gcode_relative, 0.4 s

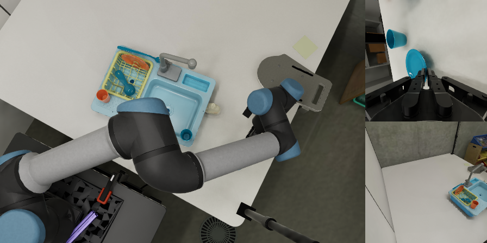R 523 -467 42, -66 12 -74, 73 -13 -67, 5. Camera 308 -313 1191, 16 8 -98, 45 -90 0

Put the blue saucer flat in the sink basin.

G91 G1 X3.2 Y3.2 Z14.4 A0.0 B0.0 C-0.2 S0.0
